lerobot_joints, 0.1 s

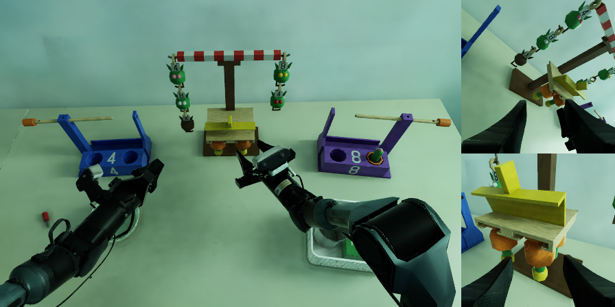R joints 28 120 -51 -5 -55 2, 457 -53 129, 85 51 -15, 52 -86 0, 57. L joints -16 79 -26 14 -32 -65, 354 168 207, 88 -38 -27, -2 -62 79, 45. Camera 16 -12 766, 56 1 -83, 0 -100 -2
{"right_j1.pos": 27.8, "right_j2.pos": 120.2, "right_j3.pos": -50.6, "right_j4.pos": -4.9, "right_j5.pos": -54.8, "right_j6.pos": 2.0, "right_grip.pos": 57, "left_j1.pos": -15.6, "left_j2.pos": 78.7, "left_j3.pos": -25.8, "left_j4.pos": 13.7, "left_j5.pos": -32.0, "left_j6.pos": -64.6, "left_grip.pos": 45}

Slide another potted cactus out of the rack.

{"right_j1.pos": 28.2, "right_j2.pos": 121.7, "right_j3.pos": -53.8, "right_j4.pos": -3.2, "right_j5.pos": -51.2, "right_j6.pos": 1.3, "right_grip.pos": 58, "left_j1.pos": -15.6, "left_j2.pos": 78.7, "left_j3.pos": -25.8, "left_j4.pos": 13.7, "left_j5.pos": -32.0, "left_j6.pos": -64.6, "left_grip.pos": 44}
